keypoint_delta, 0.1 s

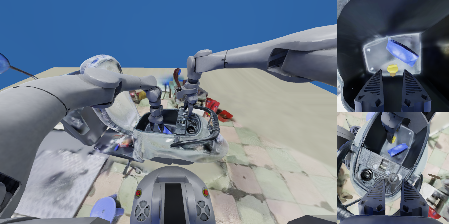R 137 496 509, 0 100 0, -23 0 97, 61. L -91 651 454, -3 100 -9, 95 0 -31, 76. Base. Camera 1270, 0 70 72, 100 0 0

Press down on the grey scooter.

R499504501499501506501500495 L498509499496500501505500499 B500500500
